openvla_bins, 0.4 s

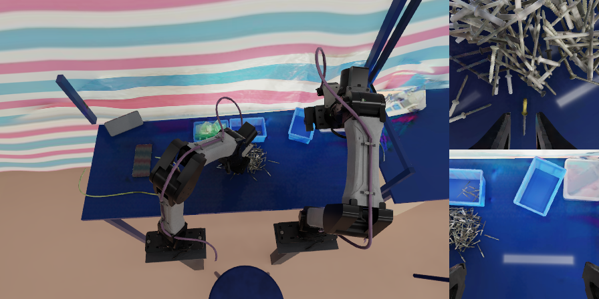R 297 -91 807, -3 1 100, 100 -9 3, 90. L 41 73 1023, 8 41 91, 85 44 -28, 19. Camera 973, -2 -48 -88

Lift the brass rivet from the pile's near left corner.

128 128 128 128 128 128 255 128 128 128 128 127 128 51
